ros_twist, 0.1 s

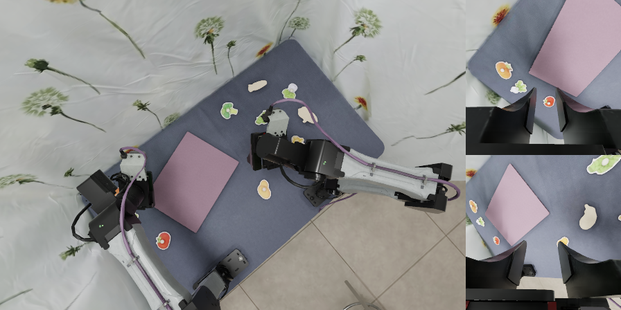R 229 -88 194, 53 15 -84, -37 -85 -38, 57. L 360 235 182, 31 -26 -91, -65 -76 -1, 34. Camera 211 25 964, 9 -7 -99, -63 -78 0

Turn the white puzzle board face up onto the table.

right_twist: {linear: {x: -0.018, y: 0.120, z: -0.081}, angular: {x: 0.37, y: -0.04, z: -0.20}}
right_gripper: {position: 0.057}
left_twist: {linear: {x: 0.054, y: -0.047, z: -0.071}, angular: {x: 0.00, y: 0.00, z: -0.46}}
left_gripper: {position: 0.025}
